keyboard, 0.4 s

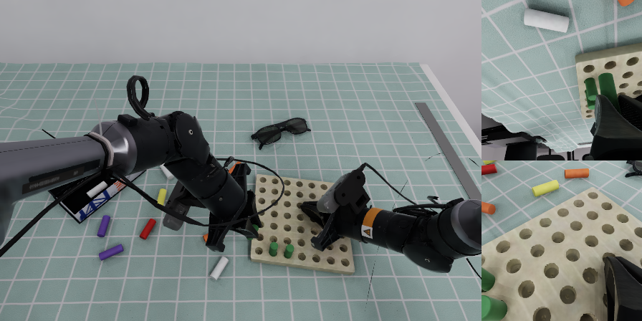R 140 529 309, -61 55 57, 69 1 73, 0. L 25 472 239, 49 86 -11, 29 -4 96, 12. Camera 554, 1 78 63, 100 -2 0

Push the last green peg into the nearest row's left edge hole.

L> d4 f10 s4 x12
